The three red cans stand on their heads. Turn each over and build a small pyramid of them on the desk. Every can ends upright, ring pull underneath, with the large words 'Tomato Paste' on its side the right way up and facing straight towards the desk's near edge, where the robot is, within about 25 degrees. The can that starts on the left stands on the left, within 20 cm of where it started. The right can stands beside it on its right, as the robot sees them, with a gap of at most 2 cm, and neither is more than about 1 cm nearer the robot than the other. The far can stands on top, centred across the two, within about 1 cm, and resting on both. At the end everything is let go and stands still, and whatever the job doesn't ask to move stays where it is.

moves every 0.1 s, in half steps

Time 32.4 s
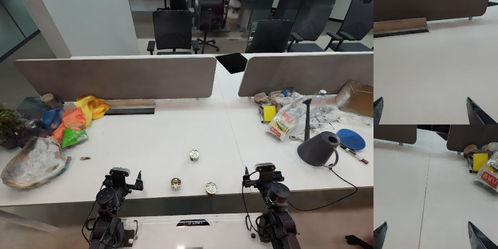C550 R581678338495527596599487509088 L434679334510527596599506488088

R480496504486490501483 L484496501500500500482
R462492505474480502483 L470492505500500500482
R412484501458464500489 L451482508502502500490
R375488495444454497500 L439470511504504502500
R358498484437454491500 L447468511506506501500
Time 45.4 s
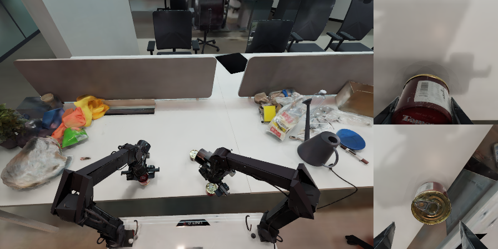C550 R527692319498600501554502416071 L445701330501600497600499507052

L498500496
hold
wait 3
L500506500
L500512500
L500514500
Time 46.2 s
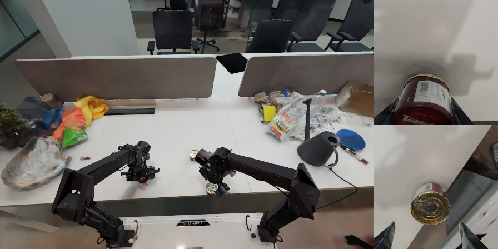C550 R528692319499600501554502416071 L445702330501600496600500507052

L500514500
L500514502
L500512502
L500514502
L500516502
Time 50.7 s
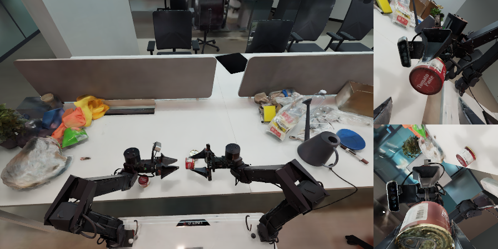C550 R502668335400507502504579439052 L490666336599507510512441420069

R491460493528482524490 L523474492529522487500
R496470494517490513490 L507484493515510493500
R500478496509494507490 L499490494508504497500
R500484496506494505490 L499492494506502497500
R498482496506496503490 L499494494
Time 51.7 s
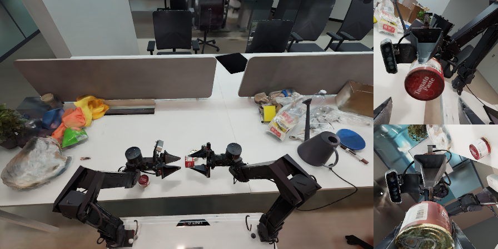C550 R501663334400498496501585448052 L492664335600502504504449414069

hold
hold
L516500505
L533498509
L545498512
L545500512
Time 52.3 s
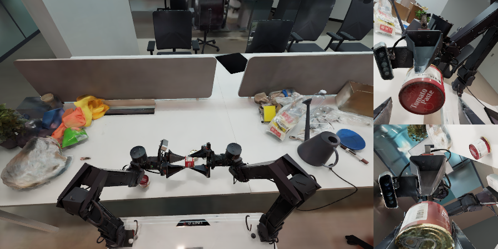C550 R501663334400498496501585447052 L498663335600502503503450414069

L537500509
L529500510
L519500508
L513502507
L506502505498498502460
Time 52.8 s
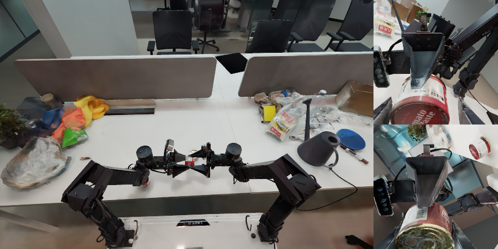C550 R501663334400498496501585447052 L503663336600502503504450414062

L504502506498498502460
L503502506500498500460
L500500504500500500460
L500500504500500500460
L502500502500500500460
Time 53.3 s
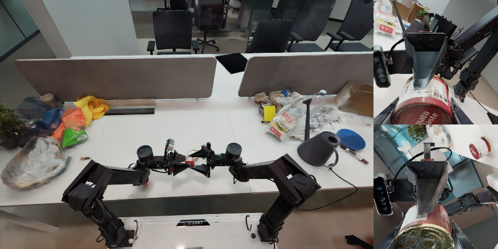C550 R501663335400498496501585447052 L504663337600502504504449414052

hold
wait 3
R500500498500500500519
R500500498500500500519
R500500498500500500517
hold
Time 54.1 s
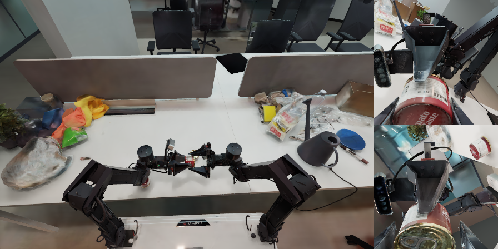C550 R501663334400498496501585447070 L504664337600502504504449414052

hold
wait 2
R520504504 L478500498500498502490
R541506511500502498500 L456504498500496502490
R549518530494518480500 L427516494502482522490
R544530542487530465500 L415528489499470540490
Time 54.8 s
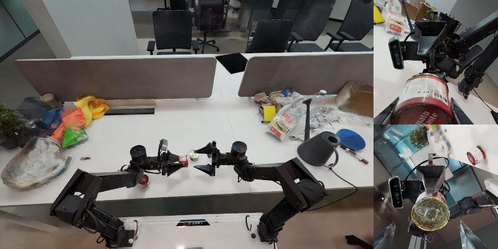C550 R508664338400504504502584446071 L494663337599509512515451414052

R530548552483536447500 L417544489499468558490
R521558554485536439500 L423562489496470569490
R512560551490528429500 L431564486497482581490
R510560547491522422500 L435560486497494587490
R508560544493512414500 L436560481496508591490
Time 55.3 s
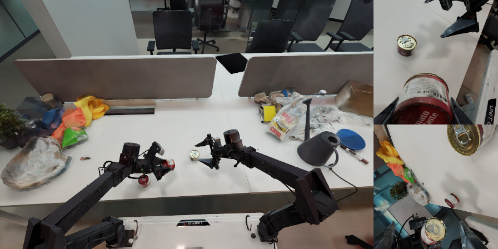C550 R510673352418552525528574438071 L478673336574561529553473420052

R507566540492506410500 L436562477492518593490
R507564536494494406500 L438564479488530595490
R507562534494488402500 L438566479484540596490
R508562527494478400500 L440572477478552594490
R510562521491470398500 L440578477470560593490
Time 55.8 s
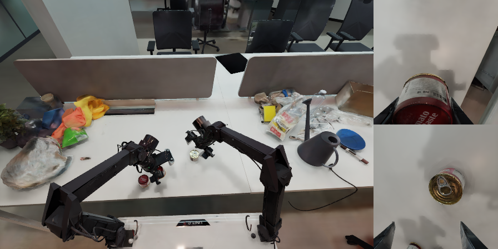C550 R507685363471594520574535443071 L465688334517598507536501407052

R515552507489470415500 L454572480477544562490
R520542496488474431500 L469562485487524531490
R521520492493486460500 L483534489495508510490
R520508494496494480500 L491514493
R514498497497500492500 L495502492
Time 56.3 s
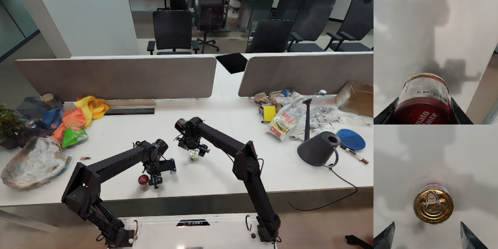C550 R508691364503599514589504454071 L461697333498600500521500402052

R512500499 L495502490
R512504497497500494500 L495502490
R512504497497500494500 L493502491
R510504497 L495500490
R506502497 L496500494
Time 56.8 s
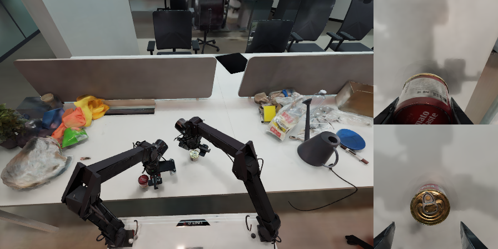C550 R509692363505599513589501454071 L461697332497600499521499402052

hold
hold
hold
R502520502 L502518500
R504540506498500500500 L504538500
R505552510 L504540502
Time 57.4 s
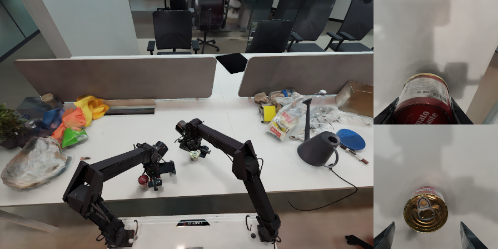C550 R510696363507599512589499454071 L460701331497600498521498402052

R501554512 L504532504
R497544510 L504520506
R495534506 L502514504
R494518504 L502506504
R494510504 L502504502
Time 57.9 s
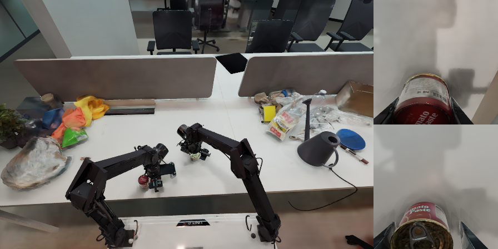C550 R511704365507599512589500454071 L461704331497600498521499402052

R494506503500500504489 L502506502500500498519
R496504500500500504489 L502506502500500498519
R496502500500500502460 L502486502500500498516
R494500501500500504460 L502464500
R494498501500500504460 L502438500
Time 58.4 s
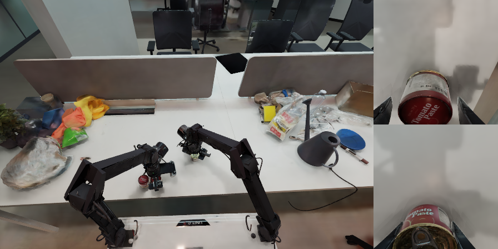C550 R511705365507599512589500454052 L461701332497600499521499402069

R494498501500500504460 L502422498
R494498501500500502460 L499448494
R494498501 L499480492
R496498500 L499498492
hold
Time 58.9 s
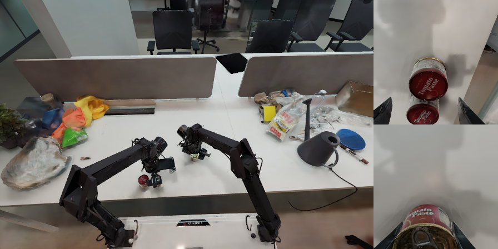C550 R511705365506599512589500454052 L461693332497600499521499402069

hold
hold
hold
hold
R500478496 L506486501505488486500
R499456492 L508472503509474469500
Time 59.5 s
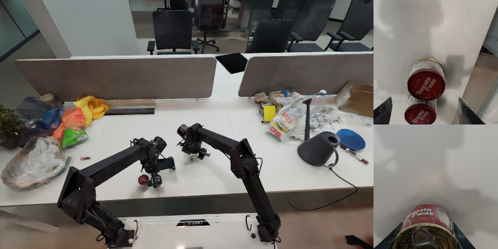C550 R510704365505599512589501454052 L461691332503600500524499403069

R496422474504510520490 L521456506515458444500
R492398456505518538490 L533448509518448426500
R484398449510528565490 L547444510517452414500
R477414448511532583490 L551444514513458413500
R476428452508528592490 L556446515509470413500
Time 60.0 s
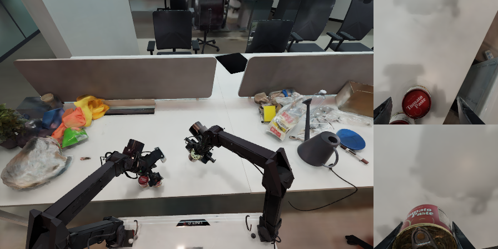C550 R509685354473595518576532443052 L467681332549585519553488416069

R471430460508522594490 L556446515507478413500
R469434461508512594490 L555446513507488415500
R468434459508504592490 L555442513507498417500
R471434460507494588490 L555442513506510423500
R473434462509486586490 L555442511506518429500
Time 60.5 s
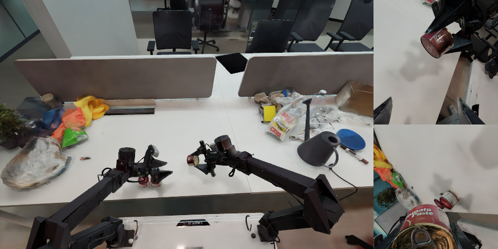C550 R504673341418552525528574439052 L481671334591535524539454420069

R477438464511476579490 L555446509507526439500
R481440463514470573490 L555448505510532447500
R486450473515472557490 L546458502511530463500
R491462483516476543490 L536468499510526475500
R495474492512484525490 L520480500509514487500
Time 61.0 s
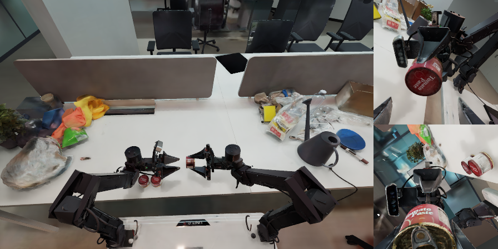C550 R501666335401512512503584445052 L491665335600505506508447415069

R500484496507492511490 L506488499507504493500
R500490498504498504490 L500492500
R500496498
R502496500
R502496500
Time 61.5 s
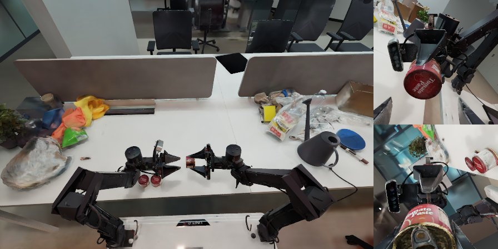C550 R501664335401507509501585447052 L492663335600502504504449414069

R500496500
R500496500
hold
hold
hold
L519500506
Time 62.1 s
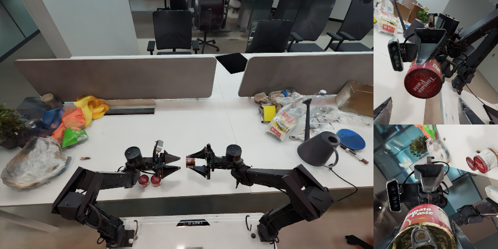C550 R501664335401507509501585448052 L493663335600502504504450414069

L537502513
L549498512
L551496510
L543496508
L533498507
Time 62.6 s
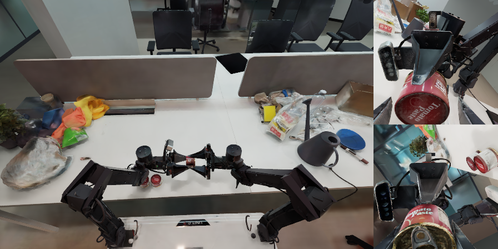C550 R501664335401507509501585448052 L503664336600503503504449414069

L519498506
L510496505
L504496504500500500460
L502496504500500500460
L502498504500500500460
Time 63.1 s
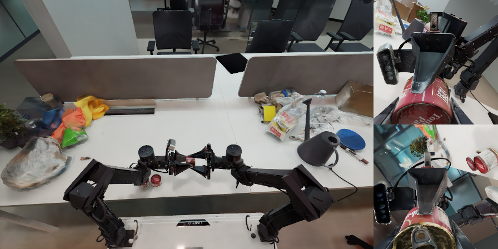C550 R501664335401507509501585448052 L505664337600503503504450414052

L502500502500500500460
L500498502500500500460
L500498502500500500460
hold
hold
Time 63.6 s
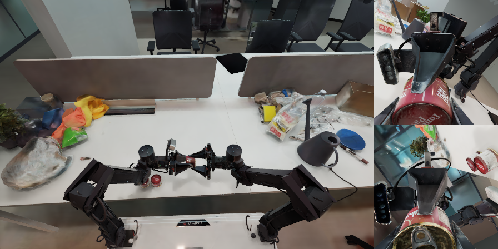C550 R501664335401507510501586448052 L505664337600503503504450414052

hold
hold
R500500500500498500519
R500500498500498500519
R500500498500498500517
hold
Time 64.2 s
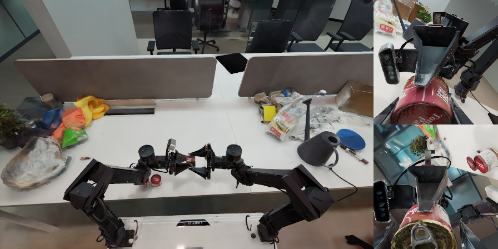C550 R501663335401506509501586449070 L505664337600503504505449414052

hold
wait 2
R512502503 L480500498498498500490
R526502502 L458502498494498501490
R548502502 L441504495462488505490
R562504501 L439508493435478512490
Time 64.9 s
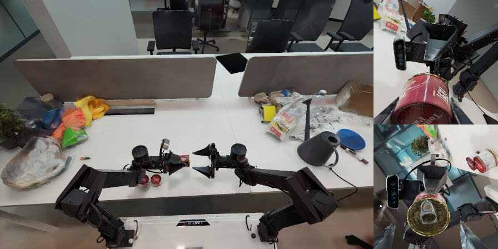C550 R507663336401506509500586449071 L497663337600505509510439421052

R570506500 L443516493419472513490
R570506498 L447526494413468515490
R556506495 L451528494411464516490
R542506494 L453526494413462515490
R520506494 L455524496417460513490
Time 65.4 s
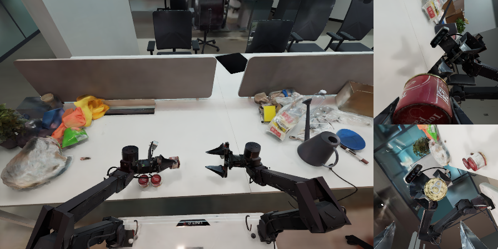C550 R520662336401505509500586449071 L485666335593527525533408477052

R508506495 L457526494419460513490
R502506496 L459526491421458515490
R502504496 L459524491423456515490
R502504496 L459524491425452514490
R500504496 L459524489427452516490
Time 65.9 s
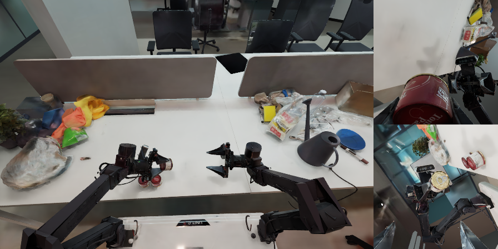C550 R521663336401506509500586449071 L476670334578554532540418542052

R500504498 L459524487431450518490
L461526487433448518490
L461528487435446520490
L461528487438446521490
L461526485442444523490
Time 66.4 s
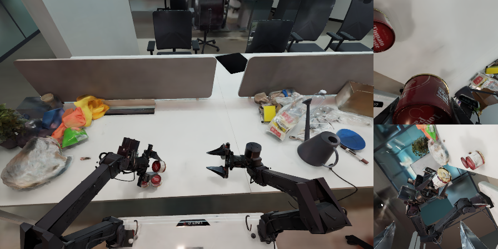C550 R521663336401506509501586449071 L468674333554579528523454586052

L460528483446442525490
L458530483448442528490
L458530483450442530490
L460530483455442532490
L460532481459442534490
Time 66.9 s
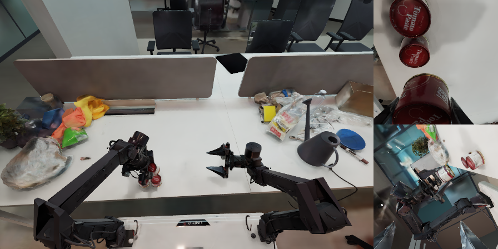C550 R521663336401506509501586449071 L461679332525596514488489599052

L460536481461444537490
L458540481463444541490
L464546481474462530490
L470550482485478517490
L481532486493490509490
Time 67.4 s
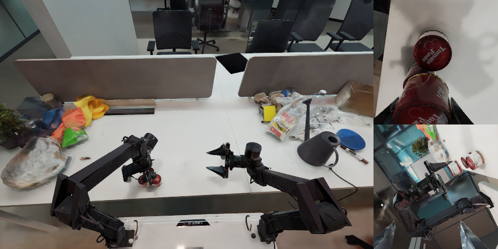C550 R521663336401506509501586449071 L456688331504600501461501592052

L487514489497496506490
L491504489496498504490
L491504487494500504490
L491502487494500504490
L491502487494500504490
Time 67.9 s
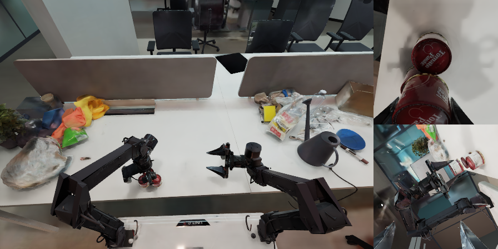C550 R521663336401506509501586449071 L455689331503600501460500592052

L491502489
L493502493
L498500496
hold
hold
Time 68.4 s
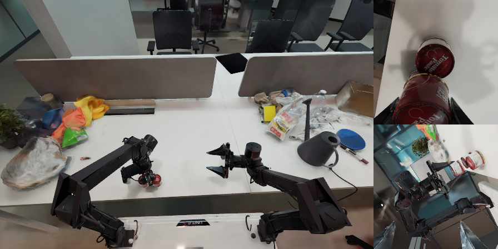C550 R521663336401506509501586448071 L454690329502600499460502592052

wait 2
L500514500
L500528500
L500530500
L500524504
L500516504
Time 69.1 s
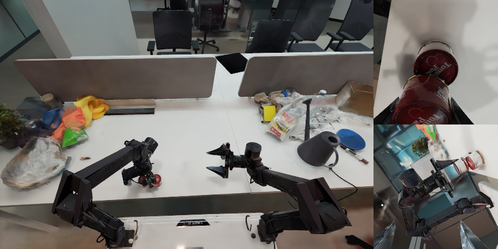C550 R521663336401506509501586448071 L454694329501600499460502592052

L500512502
L500508502
L500506502
L500506502
L500504502
L500504502
L500504502
L500504500
L500504500
L500504500500500500519
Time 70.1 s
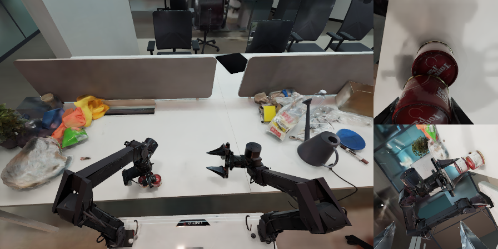C550 R521663336401506509501586448071 L454695329502600499460501591052

L500504500500500500519
L500504500500500500516
hold
hold
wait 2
L500472500
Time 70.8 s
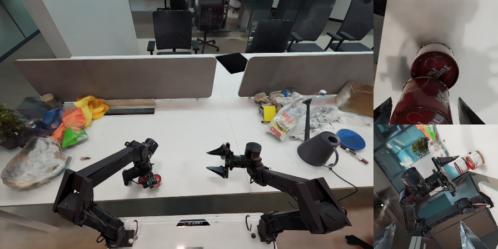C550 R521663336401506509501586448071 L454695329501600499460502591069

L500448500
L492422499
L484412495
L465434493
L449462490
